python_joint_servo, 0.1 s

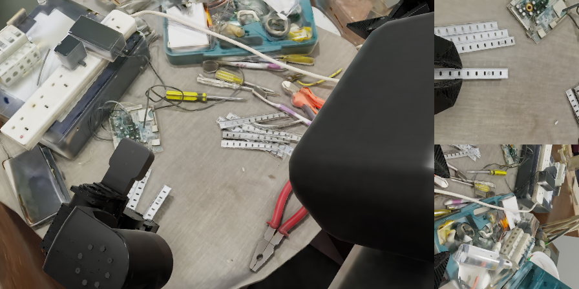R joints 34 -9 -60 -139 -5 43 73, 271 -451 181, 77 29 -57, 37 -93 3, 95. L joints -31 35 -57 -126 -34 76 -81, 349 65 43, 3 -33 -94, -99 -12 0, 16. Camera 114 161 821, 25 -35 -90, -81 -59 0
right.servo_j([0.593, -0.158, -1.047, -2.429, -0.091, 0.745, 1.273])
right.gripper.move(0.095)
left.servo_j([-0.534, 0.606, -0.992, -2.202, -0.594, 1.321, -1.412])
left.gripper.move(0.016)

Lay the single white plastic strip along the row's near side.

left.servo_j([-0.537, 0.572, -0.992, -2.180, -0.612, 1.369, -1.395])
left.gripper.move(0.000)
